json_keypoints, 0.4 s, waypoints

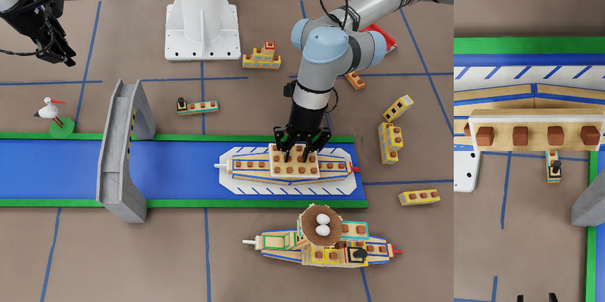R 283 -344 196, -2 26 -96, 100 8 0, 29. L 555 224 101, 38 -3 -92, 8 100 0, 46. Camera 845 -9 791, -42 7 -91, 8 100 5
{"right": {"points": [285.1, -375.1, 312.2, 258.4, -345.6, 196.3, 307.6, -341.5, 196.5]}, "left": {"points": [508.7, 227.7, 212.3, 557.3, 257.2, 101.6, 552.1, 191.8, 101.4]}}

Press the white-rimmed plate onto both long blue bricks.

{"right": {"points": [285.1, -376.0, 312.2, 258.1, -346.2, 196.4, 307.8, -341.7, 196.7]}, "left": {"points": [507.7, 226.5, 195.6, 554.5, 236.3, 84.8, 552.6, 210.5, 84.7]}}
